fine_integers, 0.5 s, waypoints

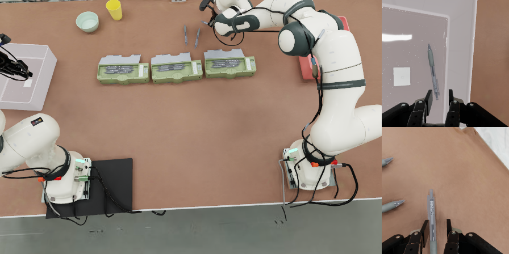R 771 -173 32, 39 17 -91, 77 -60 22, 31. L 429 729 108, 2 -34 -94, -6 -94 34, 30. Camera -247 -3 1105, 35 -2 -94, -5 -100 0
77126,-17268,3216,26998,13956,6741,3129,42908,72859,10822,27901,-750,418,2960

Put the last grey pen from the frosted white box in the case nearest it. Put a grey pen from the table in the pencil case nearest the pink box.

77022,-16352,3542,27101,14007,6703,3100,43222,72248,6012,27781,628,173,3002
